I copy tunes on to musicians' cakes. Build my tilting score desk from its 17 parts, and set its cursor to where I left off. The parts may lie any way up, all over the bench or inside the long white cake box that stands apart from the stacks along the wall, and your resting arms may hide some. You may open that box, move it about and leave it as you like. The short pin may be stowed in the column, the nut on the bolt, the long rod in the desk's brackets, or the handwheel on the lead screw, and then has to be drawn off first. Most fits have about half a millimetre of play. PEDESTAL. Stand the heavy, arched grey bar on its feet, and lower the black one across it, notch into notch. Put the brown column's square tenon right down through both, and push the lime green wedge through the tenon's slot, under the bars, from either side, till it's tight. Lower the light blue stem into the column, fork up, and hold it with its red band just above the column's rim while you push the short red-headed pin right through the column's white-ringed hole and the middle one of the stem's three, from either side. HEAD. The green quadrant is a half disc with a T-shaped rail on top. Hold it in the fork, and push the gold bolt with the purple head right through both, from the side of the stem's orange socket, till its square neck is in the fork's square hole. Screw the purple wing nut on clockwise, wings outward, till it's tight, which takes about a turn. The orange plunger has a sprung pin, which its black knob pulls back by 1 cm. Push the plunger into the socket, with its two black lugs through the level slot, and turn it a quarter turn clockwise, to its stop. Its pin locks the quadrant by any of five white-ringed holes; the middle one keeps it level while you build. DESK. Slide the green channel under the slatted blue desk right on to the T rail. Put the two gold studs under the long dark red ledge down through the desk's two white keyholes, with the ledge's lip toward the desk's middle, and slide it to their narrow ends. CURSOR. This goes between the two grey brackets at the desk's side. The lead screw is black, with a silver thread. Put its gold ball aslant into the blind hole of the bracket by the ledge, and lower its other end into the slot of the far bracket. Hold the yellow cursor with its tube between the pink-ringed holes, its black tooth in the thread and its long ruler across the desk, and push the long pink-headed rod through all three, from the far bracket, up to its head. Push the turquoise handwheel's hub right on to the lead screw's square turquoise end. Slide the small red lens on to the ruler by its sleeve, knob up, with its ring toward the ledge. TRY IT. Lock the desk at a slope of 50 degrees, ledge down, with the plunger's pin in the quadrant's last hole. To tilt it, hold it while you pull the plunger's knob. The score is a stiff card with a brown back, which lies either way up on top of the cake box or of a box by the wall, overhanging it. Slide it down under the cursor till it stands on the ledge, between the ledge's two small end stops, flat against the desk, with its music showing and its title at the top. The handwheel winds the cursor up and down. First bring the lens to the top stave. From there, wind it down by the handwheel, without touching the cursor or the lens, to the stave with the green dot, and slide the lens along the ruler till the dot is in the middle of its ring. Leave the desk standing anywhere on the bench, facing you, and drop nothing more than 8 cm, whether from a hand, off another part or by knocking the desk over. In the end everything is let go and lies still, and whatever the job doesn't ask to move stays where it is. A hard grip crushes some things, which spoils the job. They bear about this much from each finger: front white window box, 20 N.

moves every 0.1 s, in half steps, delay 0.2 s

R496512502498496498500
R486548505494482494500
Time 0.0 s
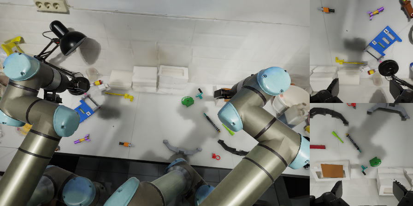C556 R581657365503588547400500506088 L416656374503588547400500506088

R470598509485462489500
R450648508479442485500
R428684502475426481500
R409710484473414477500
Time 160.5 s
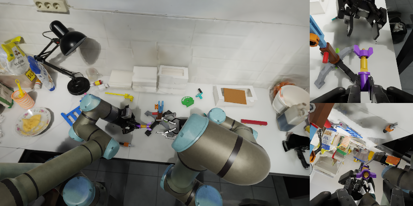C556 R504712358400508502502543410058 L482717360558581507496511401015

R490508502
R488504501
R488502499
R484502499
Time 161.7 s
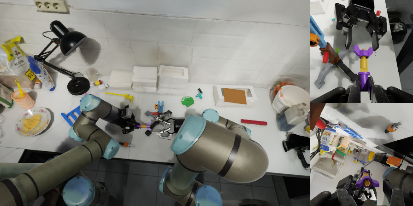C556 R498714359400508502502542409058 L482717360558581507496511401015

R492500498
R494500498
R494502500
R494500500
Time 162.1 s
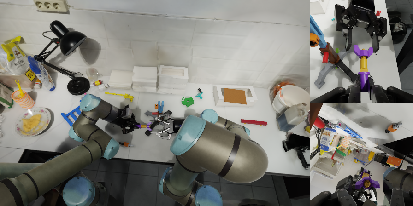C556 R497714359400508502502542409058 L482717360558581507496511401015

R492500500
R494500498
R494502498
R494502498
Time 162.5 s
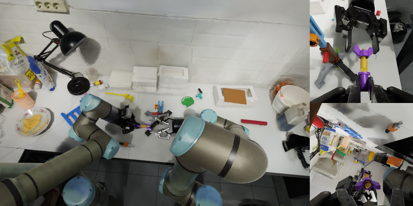C556 R496714359400508502502542409058 L482717360558581507496511401015

R494500500
R496500500
hold
R498500500500500500460
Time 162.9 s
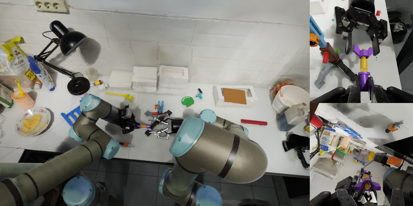C556 R495714359400508502502542409058 L482717360558581507496511401015

R498500500500500500460
R498500500500500500460
R500500500500500500460
R500500498500500500460
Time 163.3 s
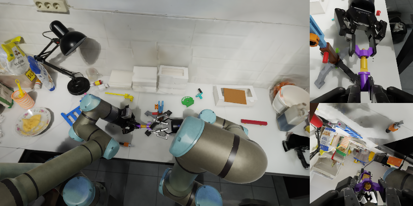C556 R495714359400508502502542409042 L482717360558581507497511401015

R500500498500500500460
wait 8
R500500500546496500490
R500500500594492499490
R500500500630488498490
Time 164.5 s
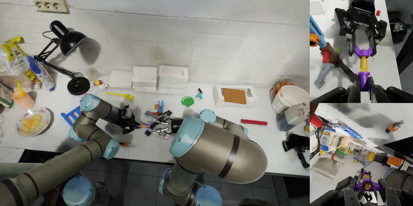C556 R495714359400508502502548412042 L482717360558581507496511401015

R500500498630488498490
R500500500630490498490
R500500500628490498490
R500500500628490498490
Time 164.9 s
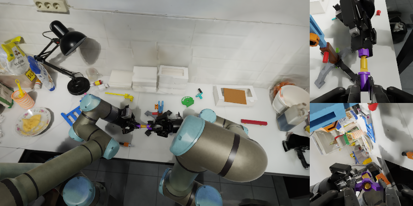C556 R495714359400508502507597477042 L482717360558581507497511401015

R502500500628490498490
R502500500630490498490
R504500498628490498490
R502500500628490496490
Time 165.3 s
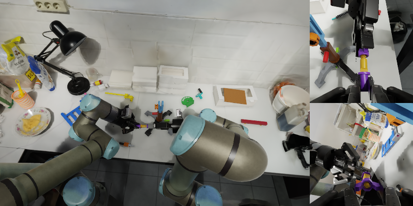C556 R495714359400508502508582557042 L482717360558581507497511401015

R502500500628490496490
R502500500630490496490
R502500498630488498490
R502500498630488498490
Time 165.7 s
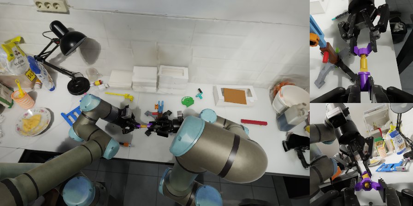C556 R496714359400508502504513599042 L482717360558581507497511401015

R500500500628488498490
R500500500628490498490
R500500500628490498490
R502498500630490498490
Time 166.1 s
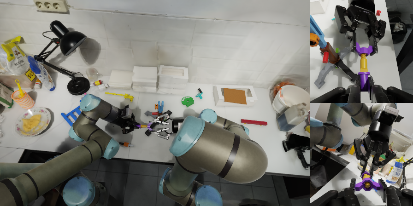C556 R496714359400508502496435576042 L482717360558581507497511401015

R502498500630490498490
R502498498630490498490
R500500498628490498490
R500500498628490496490
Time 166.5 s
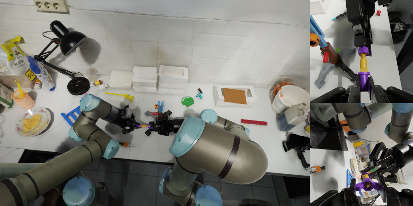C556 R496714359400508502492400502042 L482717360558581507497511401015

R500500498628490496490
R500500498630488498490
R502500500630488498490
R500500500628488498490
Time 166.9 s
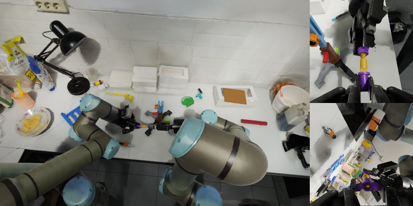C556 R496714359400509503492432427042 L482717360558581507496511401015

R500500500628490498490
R498500500580494498490
R498500500534498498490
R496500500
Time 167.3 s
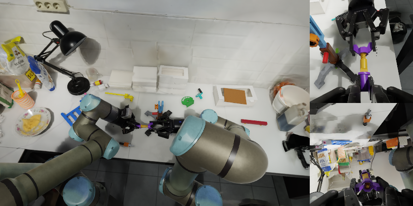C556 R496714359400508502498502400042 L482717360558581507496511401015

hold
R500500500
R500500500
hold
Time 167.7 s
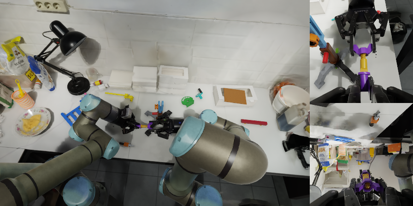C556 R496714359400509502498502400042 L482717360558581507496511401015

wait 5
R502500500
R504500500
R506500500
R506498500
R504498500
R504500500
R506500500
R508500500
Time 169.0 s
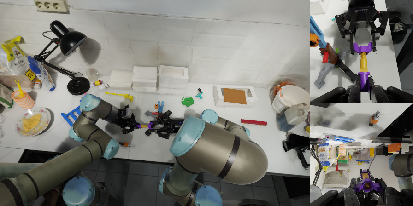C556 R497714359400509503498502400042 L482717360558581507496511401015

R506498500
hold
hold
hold
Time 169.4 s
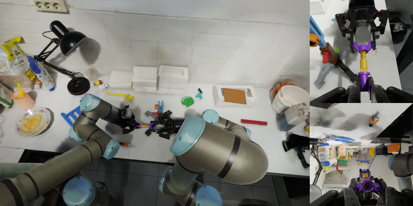C556 R498714359400509502498502400042 L482717360558581507496511401015

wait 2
R506500500
R510500500
R512500499
R510500502
R508500502
R508500500
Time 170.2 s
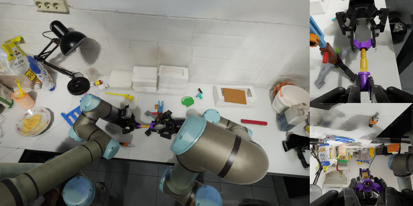C556 R500714359400509502498502400042 L482717360558581507496511401015

R506500500
R506500500
R504500500
R506500500
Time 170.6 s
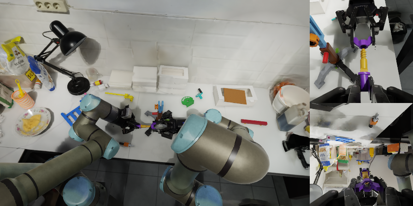C556 R501713359400509502498502400042 L482717360558581507496511401015

R506500500
R506500500
R506500500
R506500500
